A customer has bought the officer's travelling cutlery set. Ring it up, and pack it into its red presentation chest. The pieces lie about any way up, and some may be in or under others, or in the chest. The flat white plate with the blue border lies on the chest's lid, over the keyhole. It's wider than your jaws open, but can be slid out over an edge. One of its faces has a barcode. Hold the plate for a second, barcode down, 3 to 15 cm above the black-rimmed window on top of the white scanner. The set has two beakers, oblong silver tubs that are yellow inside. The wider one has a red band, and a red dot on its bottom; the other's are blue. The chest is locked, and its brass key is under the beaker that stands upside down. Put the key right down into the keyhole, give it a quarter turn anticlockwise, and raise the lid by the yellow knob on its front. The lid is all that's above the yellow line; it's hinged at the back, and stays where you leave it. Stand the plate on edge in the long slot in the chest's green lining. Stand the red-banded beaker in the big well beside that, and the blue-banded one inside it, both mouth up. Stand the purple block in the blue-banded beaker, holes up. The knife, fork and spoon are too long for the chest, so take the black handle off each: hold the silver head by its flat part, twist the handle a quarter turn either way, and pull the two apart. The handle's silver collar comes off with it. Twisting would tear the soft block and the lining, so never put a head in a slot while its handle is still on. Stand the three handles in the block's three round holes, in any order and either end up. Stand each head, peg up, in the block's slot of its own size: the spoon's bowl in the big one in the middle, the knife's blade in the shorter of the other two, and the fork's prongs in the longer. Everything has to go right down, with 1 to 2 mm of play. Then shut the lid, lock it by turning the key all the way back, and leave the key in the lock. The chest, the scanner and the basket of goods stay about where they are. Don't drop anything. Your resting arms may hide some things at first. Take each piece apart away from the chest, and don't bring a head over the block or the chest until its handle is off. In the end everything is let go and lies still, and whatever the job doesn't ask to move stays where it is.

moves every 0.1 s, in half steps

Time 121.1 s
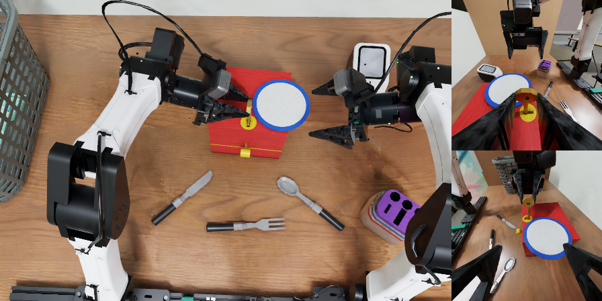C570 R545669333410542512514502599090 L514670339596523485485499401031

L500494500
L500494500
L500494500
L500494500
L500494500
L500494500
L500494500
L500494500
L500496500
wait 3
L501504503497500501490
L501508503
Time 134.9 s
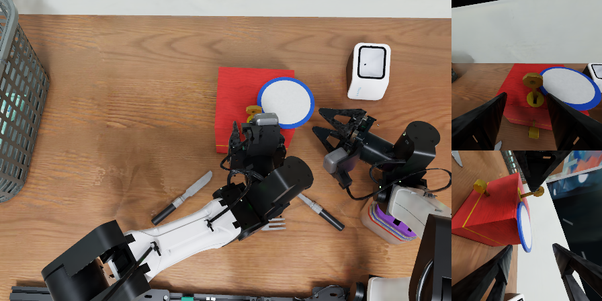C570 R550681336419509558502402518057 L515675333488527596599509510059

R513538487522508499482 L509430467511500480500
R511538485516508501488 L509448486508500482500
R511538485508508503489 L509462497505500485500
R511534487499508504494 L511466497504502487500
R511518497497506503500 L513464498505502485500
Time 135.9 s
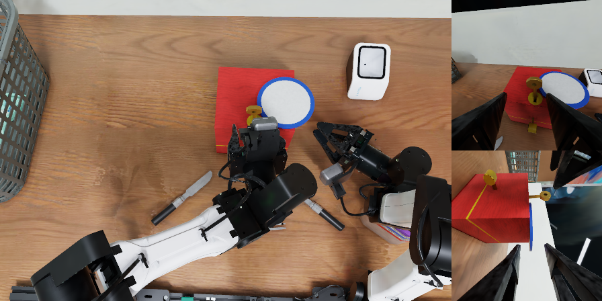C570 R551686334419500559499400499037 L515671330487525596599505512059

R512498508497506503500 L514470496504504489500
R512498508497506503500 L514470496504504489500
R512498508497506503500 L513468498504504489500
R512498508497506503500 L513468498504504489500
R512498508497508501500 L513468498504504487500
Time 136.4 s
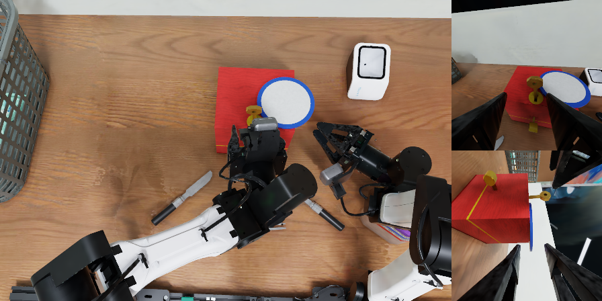C570 R551686334419500559500400500037 L514671330487525596599506512059

R512498508497508501500 L515468499504504487500
R510498508497506501500 L515468499504504487500
R510496508 L515468499504504487500
R510496508 L515468499504504487500
R508494507 L513468498504504487500
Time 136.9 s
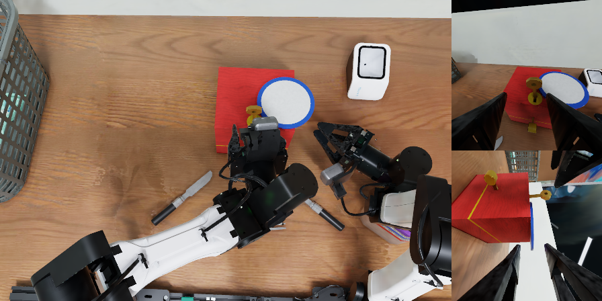C570 R551686334419501559500400501037 L515670330487525596599505512059

R508494507 L511472497504504489500
R508494507 L509480499503504492500
R508494507 L509484499502504494500
R508494507 L509486499502504494500
R506494506 L509486499502504494500
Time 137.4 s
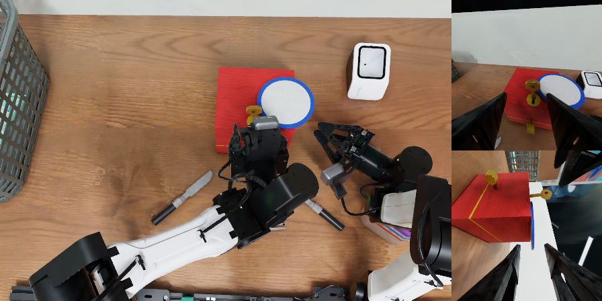C570 R551687334420501560500400502037 L515669330488524596599503512059

R506492506 L507486498502504494500
R504492506 L507486498502504494500
R504492506 L507488498502504494500
R505492504 L507488498
R503492503 L507488498
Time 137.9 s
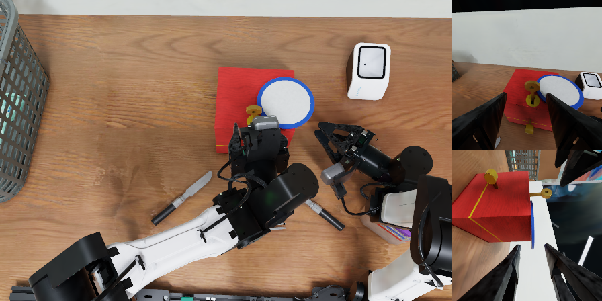C570 R552687334420501560500400502037 L515669330488524596599502512059

R503492503 L507490498
R503492503 L507490498
R503492503 L507490498
R490482524506502500500 L507490498
R480474542510502501500 L505490497
R472478545508502501500 L505492497
R466496537 L504494499
R466510531 L504498499
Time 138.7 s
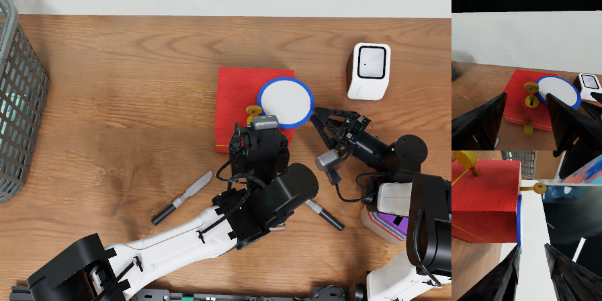C570 R548681340420497560500400495037 L516667330489523597599500512059

R465514528495502503500 L504498499
R467512529 L504498499
R470514526 L504498499
R476514521 L504498499
R486518510 L504498499
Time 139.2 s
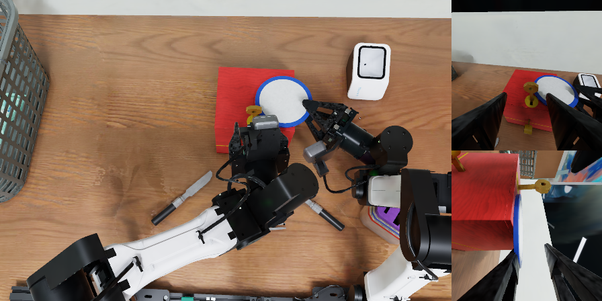C570 R543681345421497561500400495037 L516667330489523597599500511059

R496524501494502500500
R497528495492502499500
R499530491492500499500
R500534487489500501500
R499536485489500501500
R495536484489500501500
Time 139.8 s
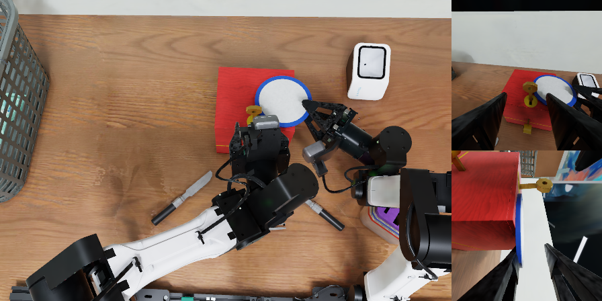C570 R543682344421497561501400497037 L516667329490523597599500510059

R496532486490500499500
R496530488492500499500
R495528490492500499500
R495526490494500500500
R497526491494500500500
R497526491494500500500
R495526490494500500500
R495528490494500500500
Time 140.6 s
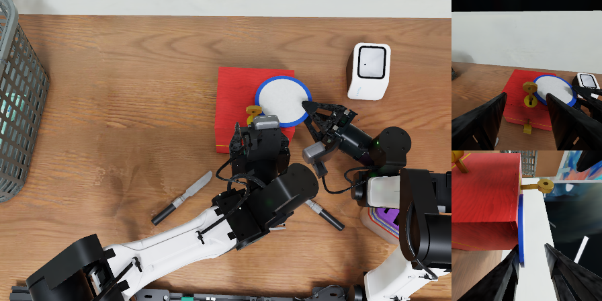C570 R543682344421498562501400497037 L516667329490523597599500510059

R495528490492500499500
R497528489492500499500
R497528489492500499500
R495528490492500499500
R495528490492498499500
R496528488492498499500
R496528488492498499500
R495528490492498499500
R495528490492498499500
R495528490492498499500
R495528490492500499500
R496528488492498499500
R497526491494500500500
R496524492494500500500
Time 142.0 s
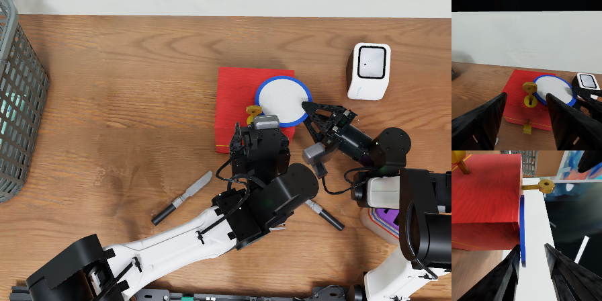C570 R543683344421498562501400498037 L516667329490523597599500510059

R496524492494498500500
R496520492
R496520492
R494518492
R496518492
R496518492
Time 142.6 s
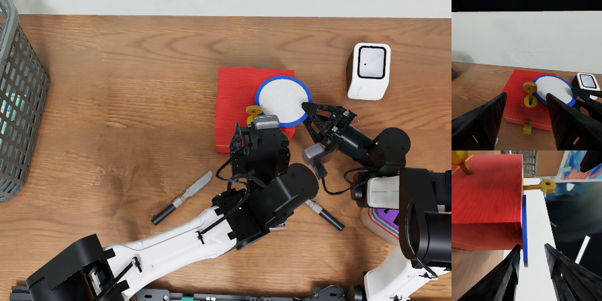C570 R543683344421498562501400499037 L516667329490523597599500510059

R496518492
R494518492
R496518492
R496514492
R496514492
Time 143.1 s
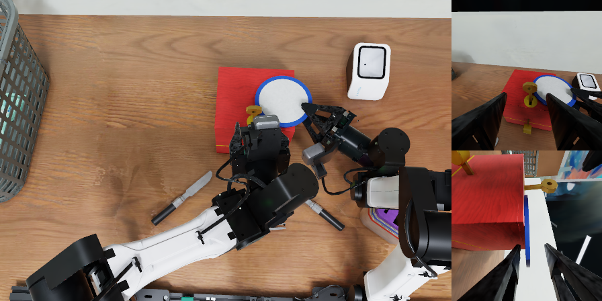C570 R543684344421499562501400499037 L516667329490523597599500510059

R497512491
R497512491
R494512492
R496512492
R496512492
R496512492498500499463
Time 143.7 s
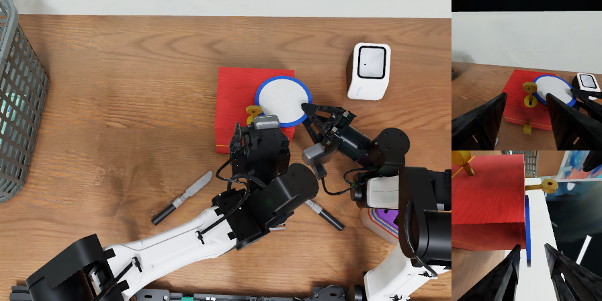C570 R543684344421499562501400500024 L516667329490523597599500510059

R496510492498500499463
R496510492498500499488
R497508495
R497508495
R497508495
R505484491 L500524494491502501500
R511460485 L499546489483506501500
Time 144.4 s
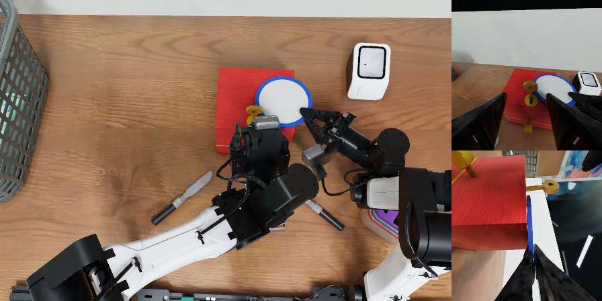C570 R543685343421501562501400502005 L516669329490525596600502510059

R541444491501512498496 L503584480471512499500
R570436498507524498496 L505612472460516493500
R604454522509538499496 L499634466455516496495
R623474541507548498496 L492648461453516497495
R629500568503552499496 L486636466458512501493
